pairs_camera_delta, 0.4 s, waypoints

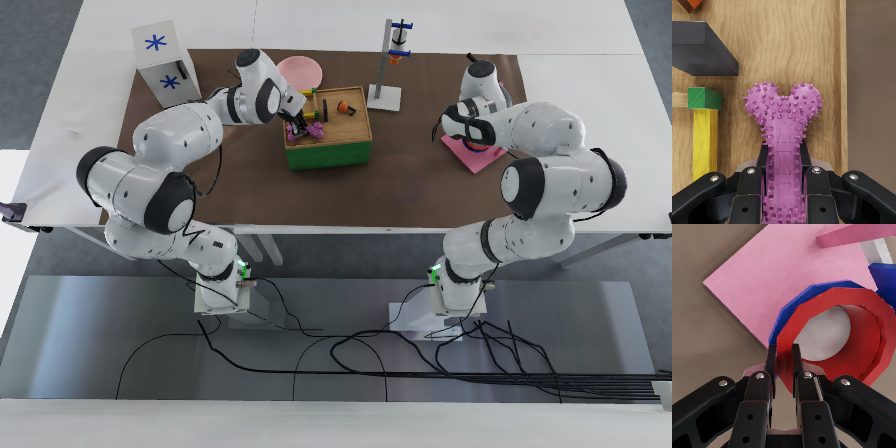R 464 -311 1293, 21 31 93, 98 -4 -21, 14. L -103 -313 1211, 34 30 89, 12 93 -36, 24. Camera 1193, 1 -36 -93

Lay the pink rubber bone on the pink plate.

R: position x=-1 y=+0 z=-1 rotation rx=+0.1 ry=+0.1 rz=+0.0 grip=-14 | L: position x=-1 y=+1 z=-1 rotation rx=-0.1 ry=+0.0 rz=+0.4 grip=-24
